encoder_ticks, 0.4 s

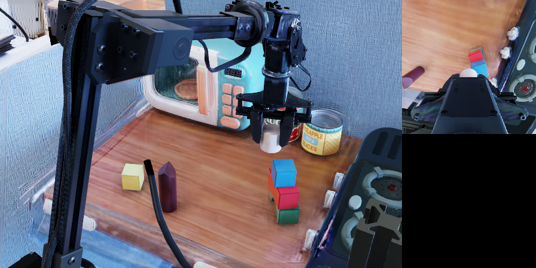R joints -9 17 -1 0 73 -26, 357 -60 139, -1 -1 -100, 28 -96 1, 28. Camera -193 -265 541, 71 41 -57, 50 -87 0
1941,2238,2038,2044,2875,1757,28

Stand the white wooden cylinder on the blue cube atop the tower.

1907,2272,2030,2051,2860,1753,0
